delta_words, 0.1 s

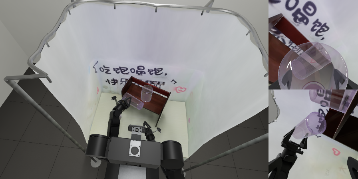R 113 1176 480, -37 -41 83, 12 87 48, 100. L -28 1038 635, 58 0 82, 53 -76 -37, 64. Camera 1461, 2 82 57, 100 -2 0

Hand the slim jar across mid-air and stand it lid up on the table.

R right 0 tipaway 0 L right 1 down 25 near 15 tipnear 3 tipright 9 close 10
